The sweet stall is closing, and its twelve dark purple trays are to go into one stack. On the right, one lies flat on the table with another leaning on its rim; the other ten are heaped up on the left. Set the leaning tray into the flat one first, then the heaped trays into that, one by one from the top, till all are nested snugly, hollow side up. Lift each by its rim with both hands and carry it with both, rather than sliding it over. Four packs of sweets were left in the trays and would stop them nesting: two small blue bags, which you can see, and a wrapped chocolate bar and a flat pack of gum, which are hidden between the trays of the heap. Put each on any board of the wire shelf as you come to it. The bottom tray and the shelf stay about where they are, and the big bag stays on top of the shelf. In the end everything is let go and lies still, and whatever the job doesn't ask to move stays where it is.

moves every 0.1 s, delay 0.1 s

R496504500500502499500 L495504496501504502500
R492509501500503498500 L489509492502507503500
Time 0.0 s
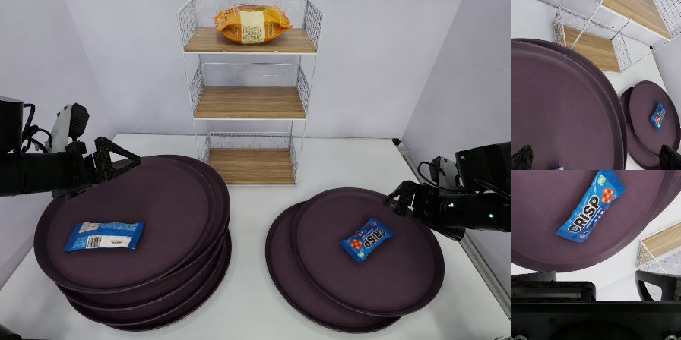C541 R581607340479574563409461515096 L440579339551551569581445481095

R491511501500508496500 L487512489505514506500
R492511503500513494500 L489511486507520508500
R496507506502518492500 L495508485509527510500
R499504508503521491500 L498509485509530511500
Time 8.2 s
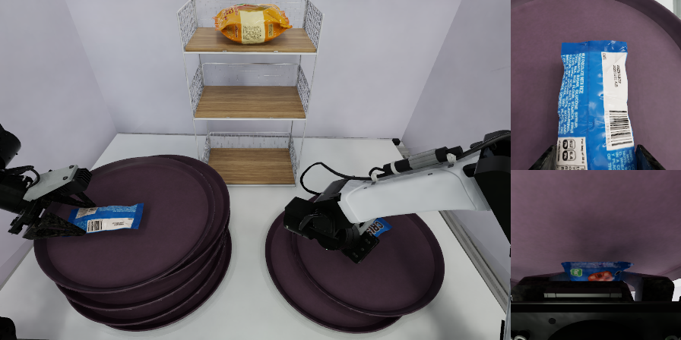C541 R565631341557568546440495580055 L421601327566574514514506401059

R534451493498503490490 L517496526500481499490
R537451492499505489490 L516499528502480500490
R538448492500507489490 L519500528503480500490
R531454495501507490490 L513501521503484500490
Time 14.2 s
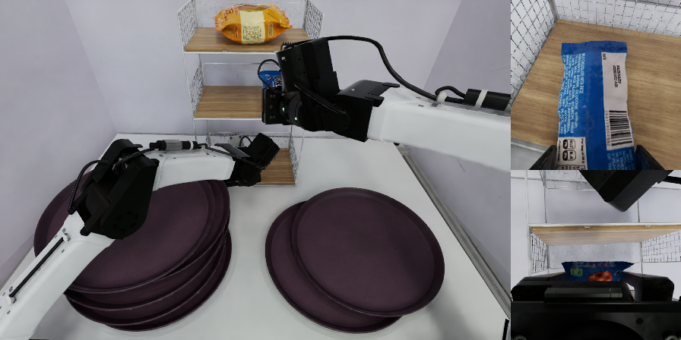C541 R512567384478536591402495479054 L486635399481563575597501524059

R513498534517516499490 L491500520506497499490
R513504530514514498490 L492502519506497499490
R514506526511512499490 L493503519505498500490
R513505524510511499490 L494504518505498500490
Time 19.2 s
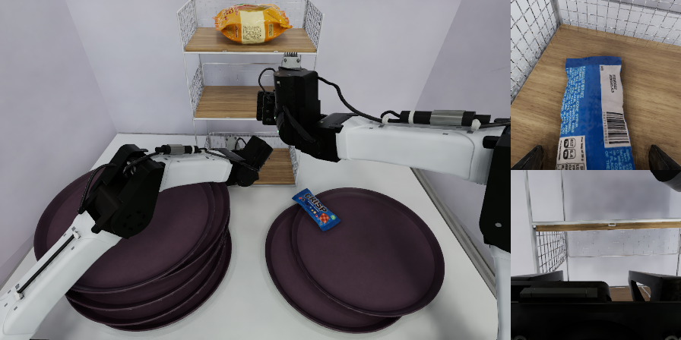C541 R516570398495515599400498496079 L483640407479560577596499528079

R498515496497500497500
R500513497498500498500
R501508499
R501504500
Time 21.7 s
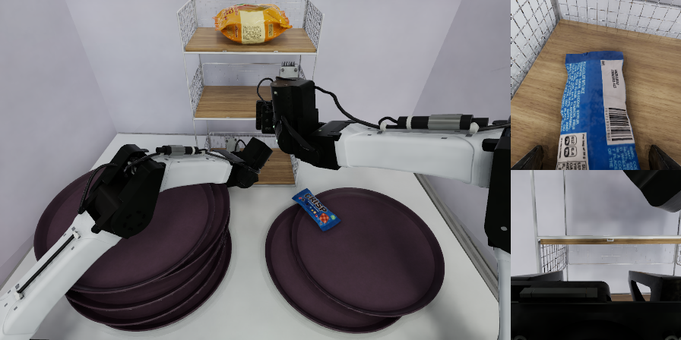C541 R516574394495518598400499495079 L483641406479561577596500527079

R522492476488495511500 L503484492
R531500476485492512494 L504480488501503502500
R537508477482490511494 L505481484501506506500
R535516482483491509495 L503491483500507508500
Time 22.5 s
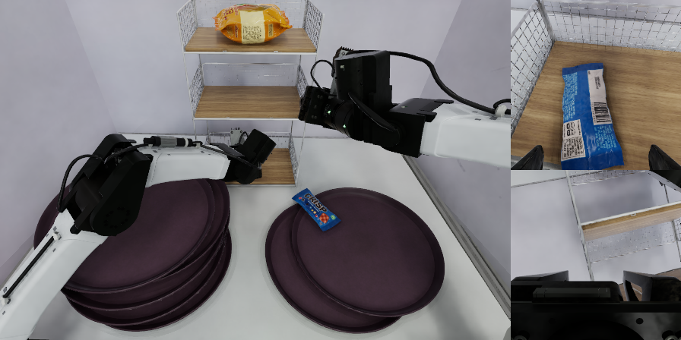C541 R536568384481532593404475488066 L486630401485558580599504516079

R531537482483486506492 L508496489502514514500
R529540481483485506494 L510494489503515514500
R516534484486487504500 L507497493502511510500
R515537484486486504492 L507501491502511511491
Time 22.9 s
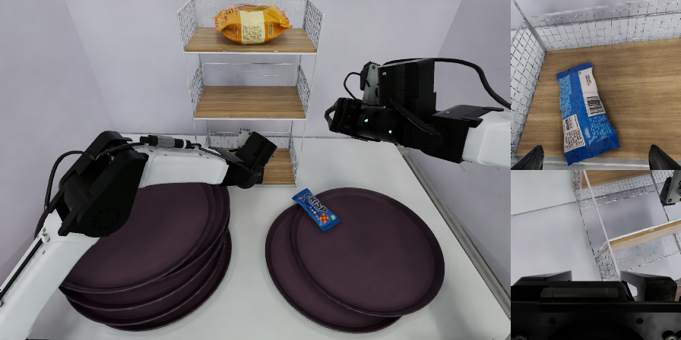C541 R549575381471541586407468484058 L489627398489555583599516502079

R515538484486486503492 L508503490501512511491
R522544481485484503495 L509504487501514512494
R518535485488488502500 L508505489500511510500
R517534484488486501492 L511502489500512509495
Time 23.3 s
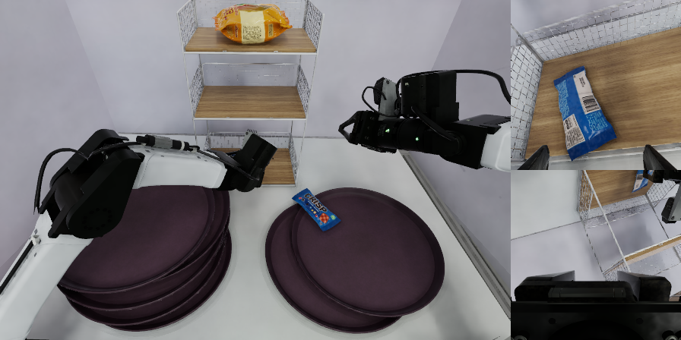C541 R555582378463547580410462481051 L490626396492553584597524493071

R515535482488484501492 L512502489500513509495
R521541480486483501495 L512504485500515510500
R519536482488486500500 L510506487500512509500
R517536481488485500492 L511505486500513508495
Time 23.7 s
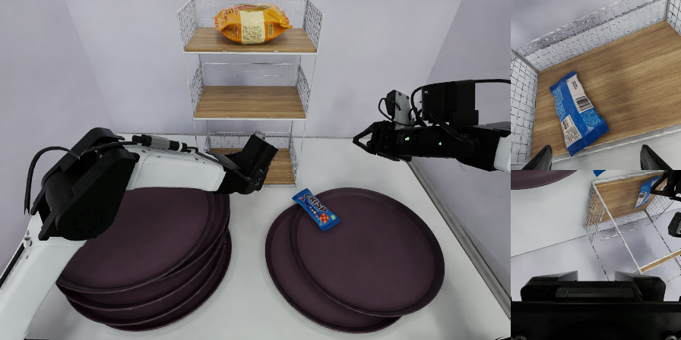C541 R566589377456554572412458478043 L493624393499552585593533481066

R515537479487483500492 L512505486500514509495
R521544477485482500494 L512506483499516510500
R518542480485485500500 L510506486499513508500
R517546479483484499492 L512506484499514508495
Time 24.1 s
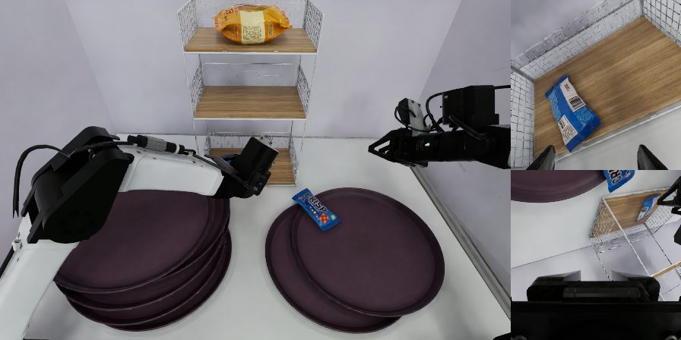C541 R574594375451558565414457474036 L496623389505552585587540471062

R516545477482482499492 L513507482499514508495
R522544477481481499495 L513508479499516510500
R529538479482481499500 L516508475499518510495
R529534479482480498500 L517507473499520511495
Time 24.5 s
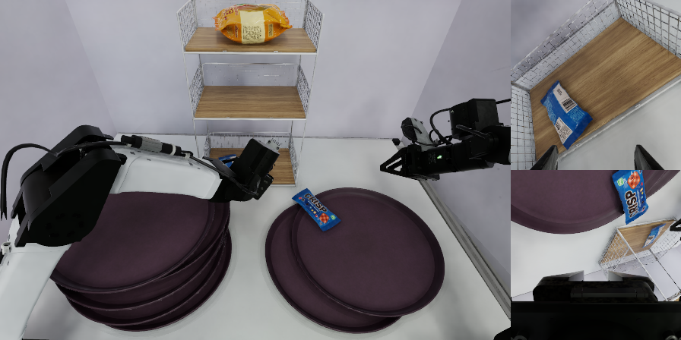C541 R583606371447568551415456472029 L499621385512553584579546460057

R522529477483480499500 L515507475500519510500
R521529474481480499500 L516508473500521511495
R523529472479480499500 L517509469500522512495
R515522475483484500500 L514511475499518509500
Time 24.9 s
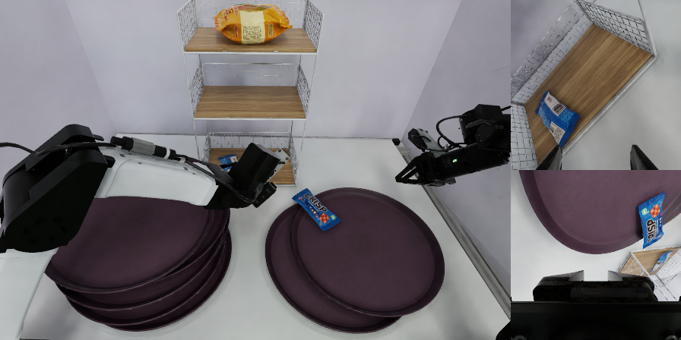C541 R594613370447577535416457467029 L503620378521555581566553447050

R514521474482486499500 L516511472499520509495
R514521472481486498500 L517512470499522510495
R518521476480487496500 L517514465499525512492
R519524477479487495500 L520514460499527513495
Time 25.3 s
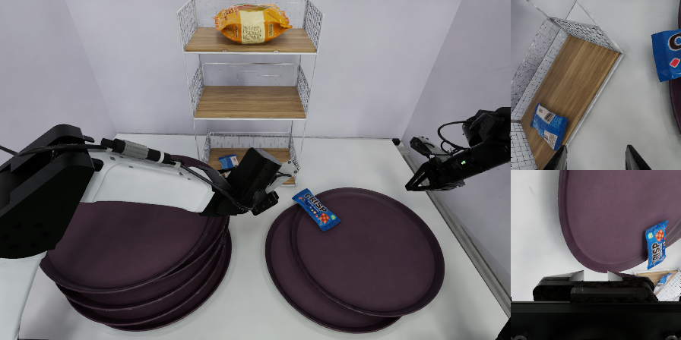C541 R601618367447582521418457462029 L507620370531557576550558436043

R515527474479489495500 L520515459499528512492
R509525475480490496500 L519517459499528512495
R503525478484492498500 L517520460499528513492
R500525481487495500500 L516521461499529513495
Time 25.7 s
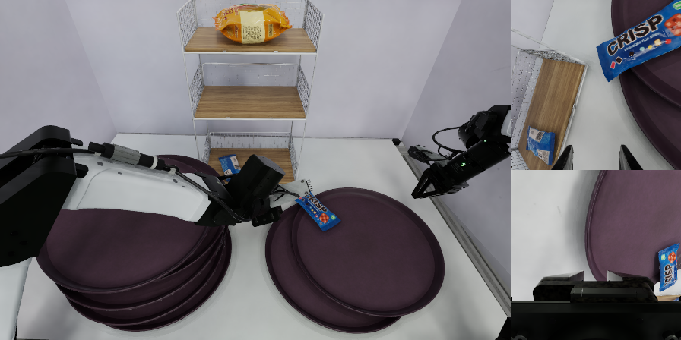C541 R606624366453588507418459460029 L513620360542561567526562427034

R498527483489497502500 L515522460499529513494
R496528485491498503500 L514524459499530513500
R495526485491498504500 L513525459499530514500
R494523484491498504500 L512526458499530514500
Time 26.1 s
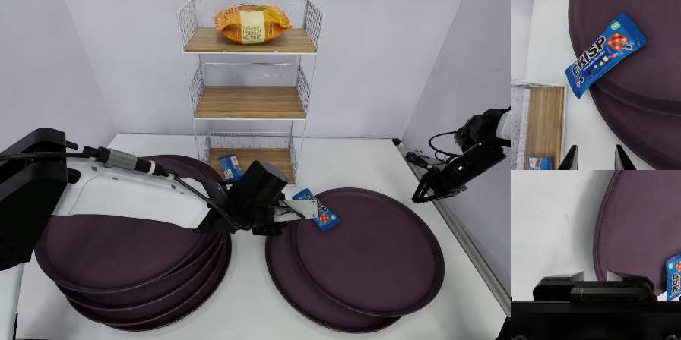C541 R608628365455589504417460460029 L519621351552564556501565424028

R495517484491498504500 L510527459499530514500
R494514484492498504500 L510527459499530514500
R494514483491498504500 L509527461499530513500
R493514483491498504500 L509526461499531513500
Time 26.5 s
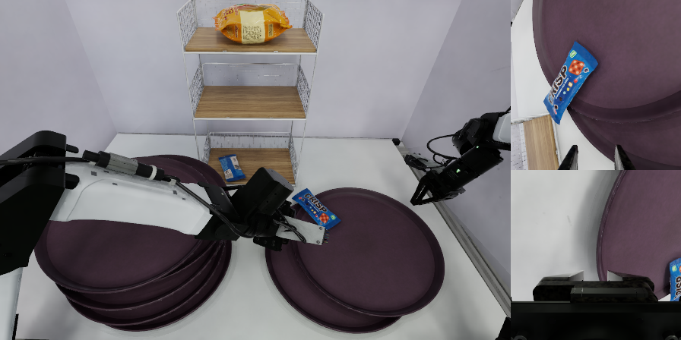C541 R608630365455589504418460459029 L523624341558569543475566429028

R494512484492498504500 L510525463500531512500
R494508486493499503500 L511525464500531512500
R495502490495500503500 L511526466500531512500
R496498496 L510529467500531512500
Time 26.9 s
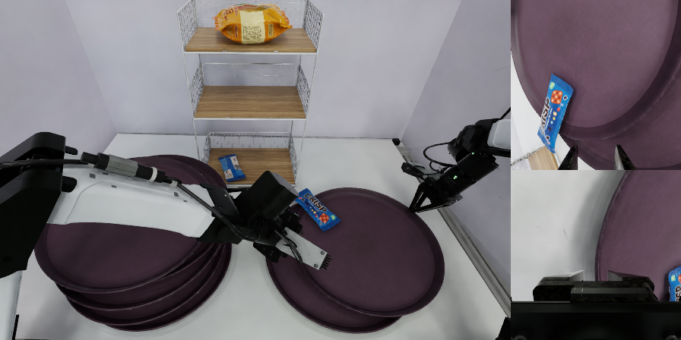C541 R607634362454589497419456461029 L526625333562573530452565441028

R498497499 L506536471500530513500
R498498500 L503543474499529514500
R499499502 L499549478497522513500
R499501503 L498549482496515511500
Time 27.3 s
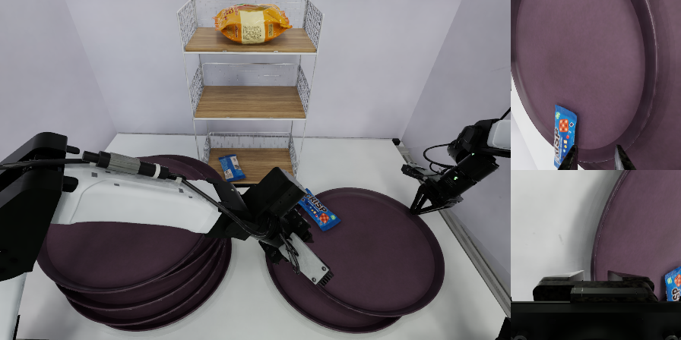C541 R606633360453588495419455462028 L530624328564575518436565459028

R499502503 L496546486495509509500
R499503503 L497544488495506507500
R500503503 L497542489494504506500
R500504503 L498542489494504506500
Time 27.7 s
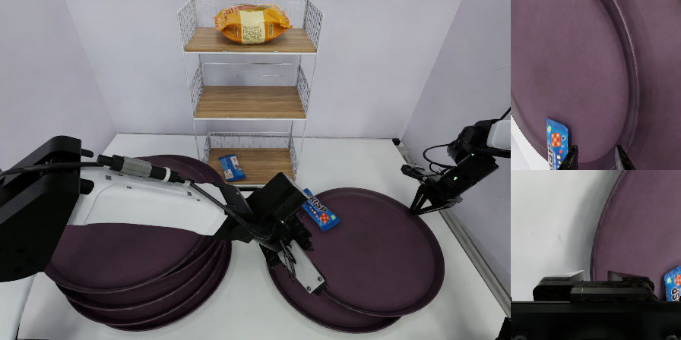C541 R606634360452588495420454462028 L530628327562577514430562464028

R500504503 L498543490494503505500
R500504503 L498541490494503505500
R500503503 L498537490495503504500
R500503503 L498535490495503504500
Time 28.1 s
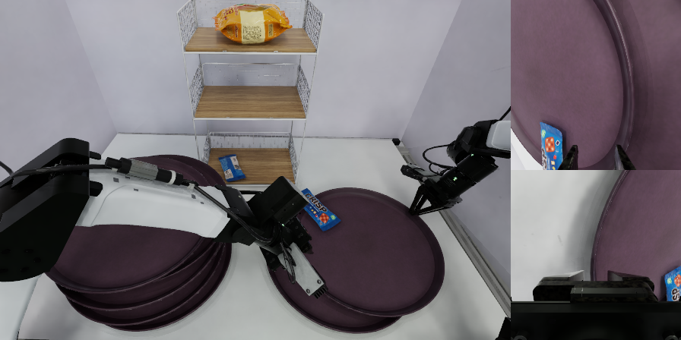C541 R606634360452588494420454462028 L530631327561578513430562464028

R500503503 L497534490495503504500
R500503503 L496535489494503505500
R501503503 L496536489494502505500
R501502503 L495534490494502506500
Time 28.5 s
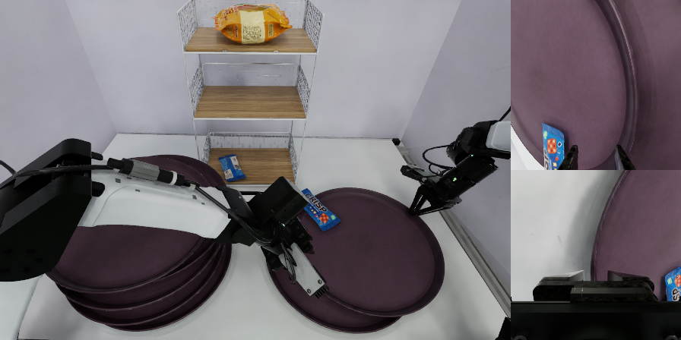C541 R606634360452588495420454462028 L530632327562577513430562465028

R501501502 L495526492496501505500
L496513495497501503500
L498502498
L499498500
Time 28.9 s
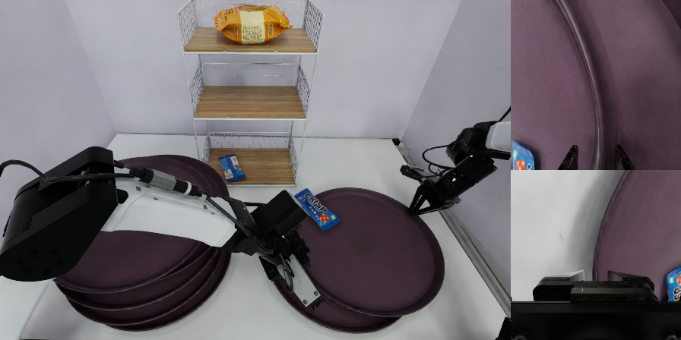C541 R606635361452588496420454462028 L529640324558581508426557464028

L499498500
L499498501
L499498501
L499498501
L499498501
L499498501
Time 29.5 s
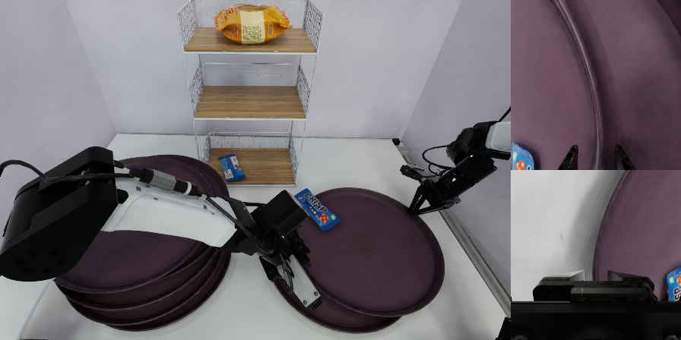C541 R606635361452588496420454462028 L529640324559581508426557464028

L500498501
L500497501
L501497502
L501497502
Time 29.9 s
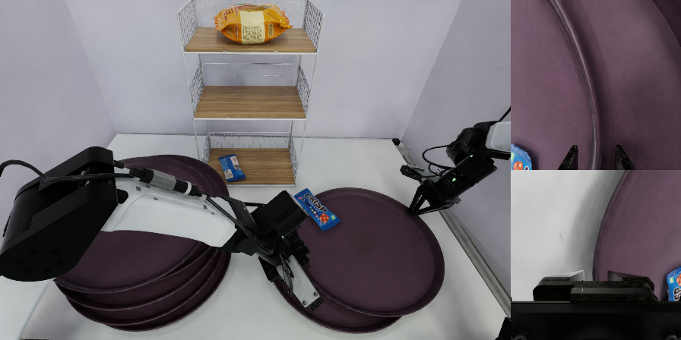C541 R606635361452588496420454462028 L529640324558581507426556463028

L501497502
L501497501
L502497501
L502497501
R499503498 L502500499501500499495
R498506496 L502502498501500499495
R498509495 L502504497
R500506499 L502504497
R501502503503500499490 L503505498501499499495
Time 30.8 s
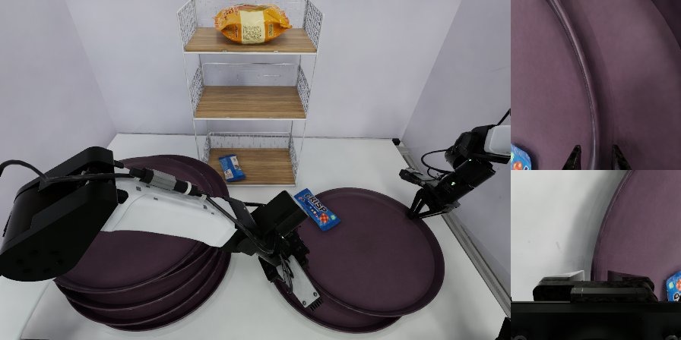C541 R605637359452587494420453463028 L529640324558581507426556463024

R500500506503500498490 L504507499500499499495
R500499505503499499489 L503507499500499499491
R501499504503500499495 L503507500500499500494
R501498504 L502507500
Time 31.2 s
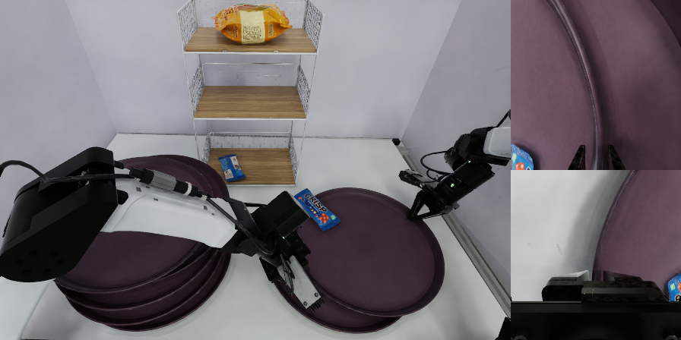C541 R605638359452587494420453463017 L529640323559581507426557464016

R501498504 L502507499
R501498504 L502508499
R501498504 L502508499
R501497503502500499494 L502507500500499500495
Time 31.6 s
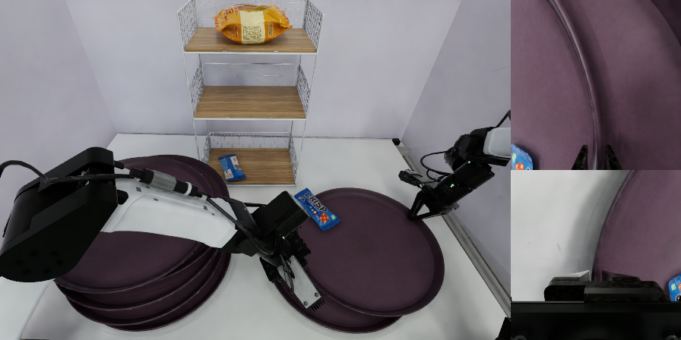C541 R605638359452587495420453462015 L530640323559581507426557463014

R501496503501500499494 L501506500500500500495
R501496502501500499487 L500504500501500500487
R502496502501500498489 L499502500500500500491
R501498501501499498490 L499505500500500501494
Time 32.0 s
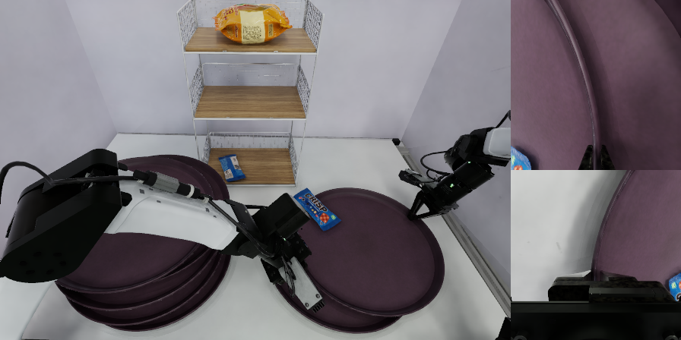C541 R605638359451587495420453463010 L530641323559580508427557463006

R500500501502498498490 L501506501500500501494
R500500501502498498491 L501506501500500501494
R500500501502498498491 L501506501
R500500501502497498491 L501506501
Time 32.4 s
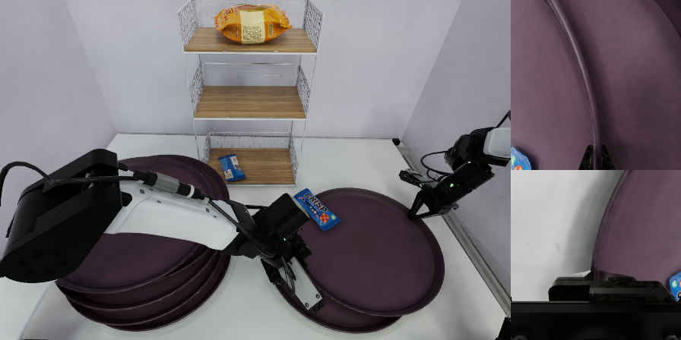C541 R605638359451587495419453465010 L530641323559580508427557464006

R500501501502497498491 L501505501
R500501501502497498491 L501505501
R500501501502497498491 L501505501
R500501501502497498491 L501505501
R500501500502497498491 L501505501
R500493500501499499491 L500496501
R500486499500500500491 L500486500
R499478500 L499477499
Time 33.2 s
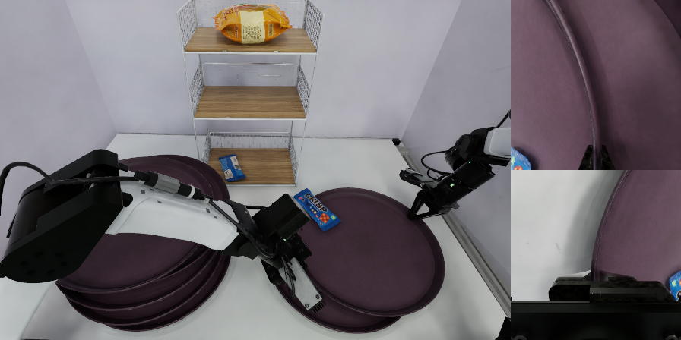C541 R605638359451587496419453465010 L530641323559580508427557464006

R498469501 L498468498
R484471501500497501491 L487467492499496500494
R469473501501494502491 L475467487499493501494
R456479504501490503491 L468469480498489501494
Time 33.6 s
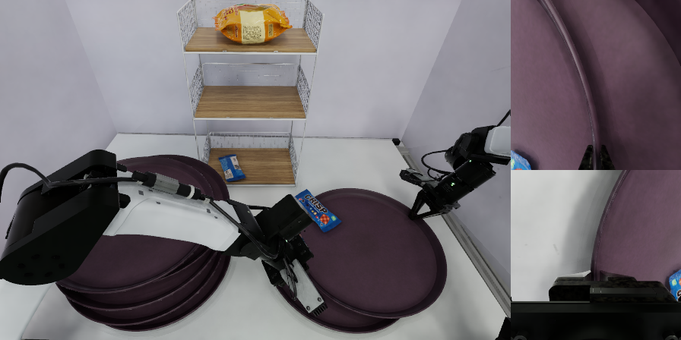C541 R604636358451587494419453465009 L530640321557582508425556464006

R453485506500488505491 L467472478498487502494
R467488506501491504491 L478476485498488501494
R473489507501493504491 L482476491498488499494
R476492507500495505491 L484477494498489499494
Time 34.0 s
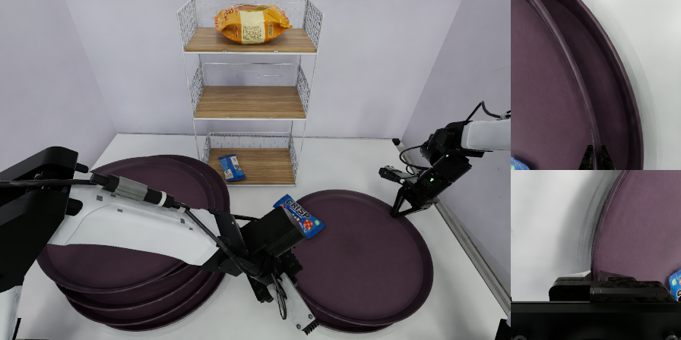C541 R591634358452587488424452457009 L522637313553584511425552459006

R478492508500495505491 L484477497498490498494
R482498508500496505491 L486482499498490498494
R487503508500497505491 L490488501498492498494
R490506507500498504491 L492491502498492497494
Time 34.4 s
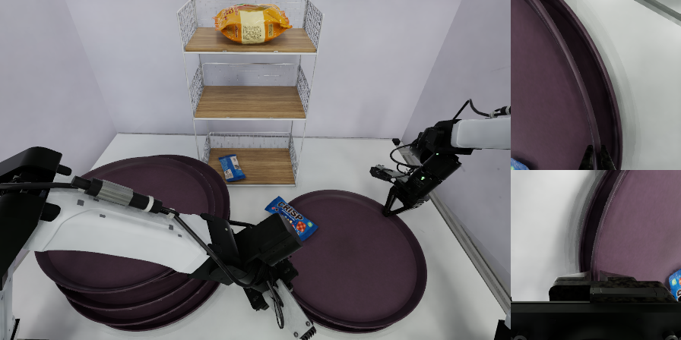C541 R586634358451586486427451453009 L519636310551585513426551455006

R493504507500499504491 L493490504498493497494
R495504507501499503491 L495491505499494497494
R497506507501499503492 L496492506499494497494
R497508507501499503492 L496494506498494497494
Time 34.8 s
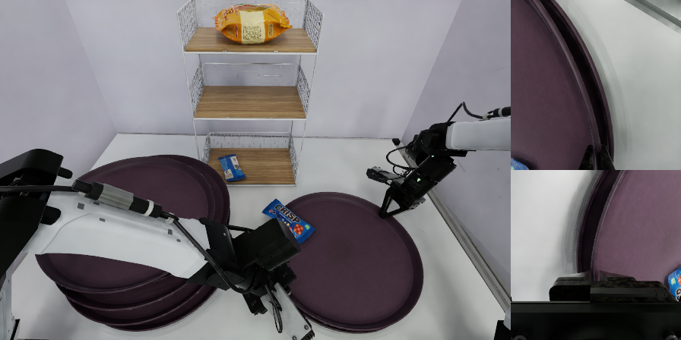C541 R585636359450585485428450453009 L518638309551585514427551454006

R497511506 L496496506498494497494
R498512505 L497497506498494497494
R499510505 L498495506498495497494
R500508505 L499494507498495497494
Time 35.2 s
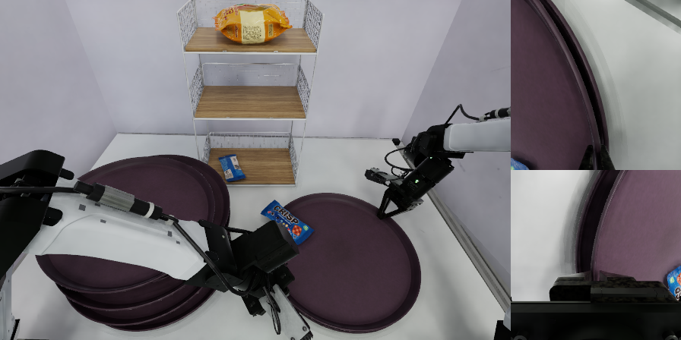C541 R584637359449585484429448453009 L517639309550585514427551454006

R501507505 L499493507498495497494
R501506505 L499493507498495497494
R501506505 L499493507498495497494
R501505504 L500493507499495497494
R502503504 L500492507499495497494
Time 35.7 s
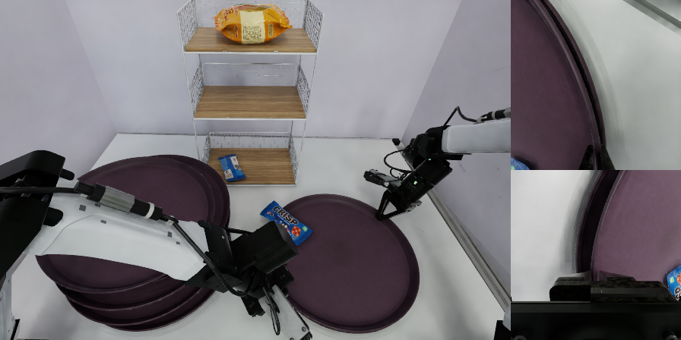C541 R583638359448584484429447453009 L517639309550585514427550454006

R503499504 L501492507499495497494
R503498504 L501492507500496497494
R503498504 L501492507500496497494
R503498504 L501492507500496497494
